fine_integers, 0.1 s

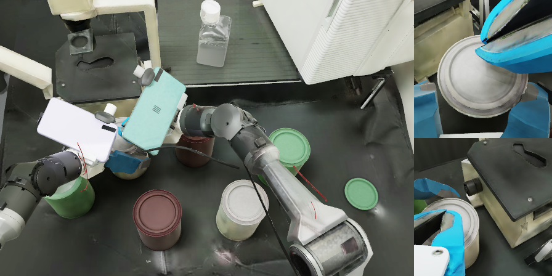R 461 62 170, 39 69 -61, 87 -50 -1, 0. L 443 86 112, 54 -41 -74, -59 -80 0, 94. Camera 21 -6 923, 46 -13 -88, -15 -99 7
46064,6178,17036,-21443,-12396,-10446,0,44294,8610,11165,25914,-8523,10103,9400

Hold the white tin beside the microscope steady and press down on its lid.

46097,6109,16642,-21442,-12401,-10458,0,44718,8374,11430,25848,-8485,10275,8191
